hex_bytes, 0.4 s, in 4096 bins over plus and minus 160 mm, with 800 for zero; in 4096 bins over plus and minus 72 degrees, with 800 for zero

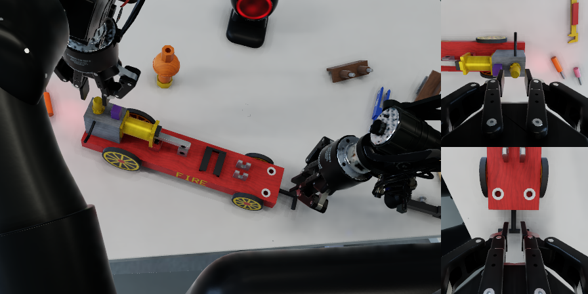R 274 814 317, -25 97 6, 26 0 96, 18. L -80 709 408, 1 100 -1, -96 1 26, 32. Camera 883, 15 89 42, 99 -16 0

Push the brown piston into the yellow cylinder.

7F37F1924802800808C8B8077F791D7FB7FD8019F0
